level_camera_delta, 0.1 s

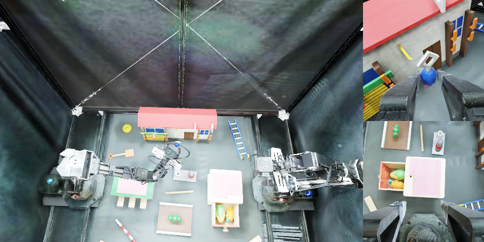R 309 897 206, -45 89 1, 0 -1 100, 45. L -4 1090 398, 48 35 81, 82 17 -55, 23. Camera 1238, 2 90 43, 100 -2 0

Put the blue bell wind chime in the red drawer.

R500500500500500500501 L528497481510509528494
